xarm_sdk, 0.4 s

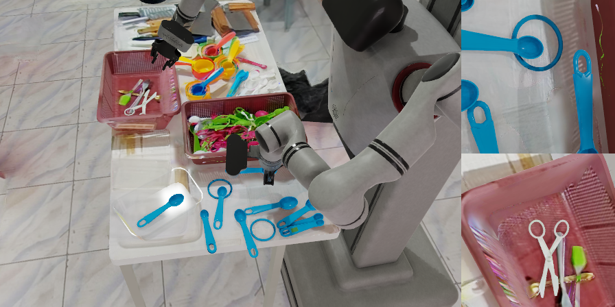R 462 -425 158, 43 -18 -88, 79 -40 47, 31. L 211 -6 68, -12 -40 -91, -22 -88 42, 3. Camera 446 683 963, -12 -65 -75, -98 18 1
right.set_servo_cartesian([461.7, -424.6, 157.8, 152.1, -1.7, 64.3])
right.set_gripper_position(419)
left.set_servo_cartesian([211.2, -6.4, 68.0, 155.4, 1.1, -14.6])
left.set_gripper_position(45)

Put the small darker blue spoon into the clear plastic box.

right.set_servo_cartesian([461.6, -424.6, 158.0, 152.1, -1.7, 64.3])
right.set_gripper_position(404)
left.set_servo_cartesian([272.7, -9.5, 75.1, 154.6, -0.7, -3.1])
left.set_gripper_position(0)
